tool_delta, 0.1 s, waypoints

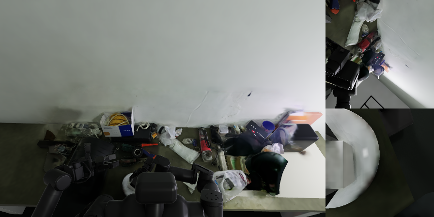R -156 1154 357, -42 88 -24, -82 -25 51, 65. L -235 892 408, 91 20 37, 41 -60 -68, 92. Camera 1206, 2 74 67, 100 -2 0

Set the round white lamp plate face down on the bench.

R500499503500500499459 L500499500500500499501
